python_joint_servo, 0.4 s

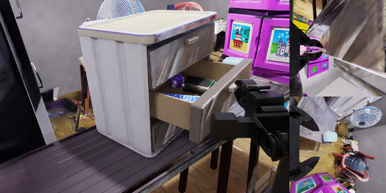R joints 57 -9 -44 -159 -25 46 33, 263 -338 208, 78 22 -58, 27 -96 -1, 94. L joints 84 22 26 -125 94 29 -55, 113 248 190, 81 -58 0, 0 0 100, 13. Camera -167 742 444, 74 -49 -46, -58 -81 -7
right.servo_j([0.994, -0.156, -0.769, -2.767, -0.442, 0.795, 0.568])
right.gripper.move(0.094)
left.servo_j([1.465, 0.392, 0.461, -2.187, 1.632, 0.508, -0.965])
left.gripper.move(0.013)

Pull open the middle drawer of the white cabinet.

left.servo_j([1.548, 0.327, 0.419, -2.177, 1.524, 0.469, -1.080])
left.gripper.move(0.003)
